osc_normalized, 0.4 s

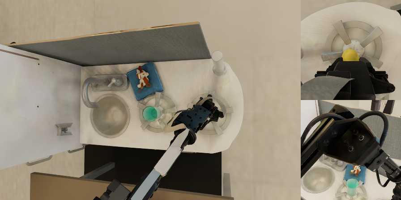R 333 -195 54, 0 0 -100, -97 25 0, 29. Camera 353 -246 732, 2 31 -95, 2 -95 -31

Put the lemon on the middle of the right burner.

[-0.002, -0.014, -0.051, -0.004, -0.002, -0.001, 0.10]
